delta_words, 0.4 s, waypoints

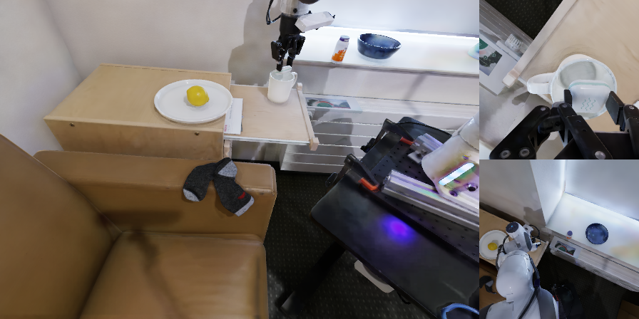R 180 359 816, 2 100 -1, -81 1 -59, 46. Camera 417, 4 72 69, 100 -5 0

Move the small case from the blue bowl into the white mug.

R left 1 down 20 near 1 tipaway 1 tipleft 1 close 40
